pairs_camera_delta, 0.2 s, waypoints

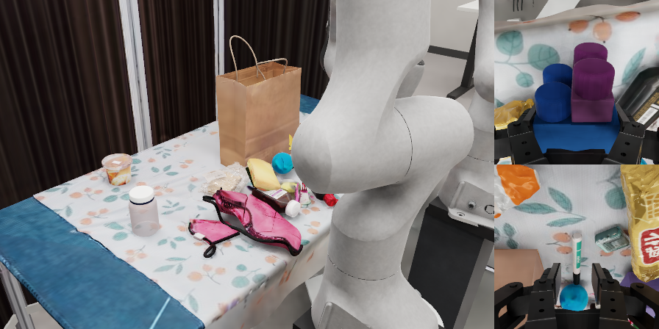R 241 -116 1290, -45 89 0, 70 35 -62, 30. L 260 2 1123, -22 69 69, -78 31 -55, 61. Camera 616, 1 -87 -49

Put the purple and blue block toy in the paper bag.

R: position x=+0 y=+0 z=+0 rotation rx=-0.1 ry=+0.0 rz=+0.0 grip=+1 | L: position x=-2 y=-38 z=-25 rotation rx=-0.5 ry=-0.4 rz=-0.4 grip=-40
